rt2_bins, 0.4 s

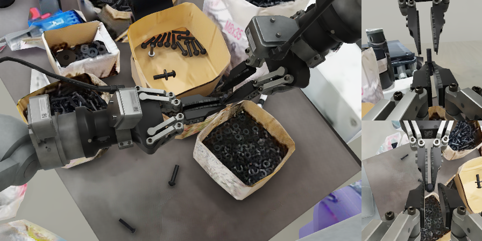R 311 -47 270, 9 54 -84, 99 -15 0, 19. L 312 -37 244, -15 -99 7, -99 15 0, 5. Camera 68 187 860, 35 -24 -90, -38 -92 10

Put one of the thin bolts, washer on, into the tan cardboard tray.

0 127 123 132 129 128 124 199 127 128 128 128 128 128 255
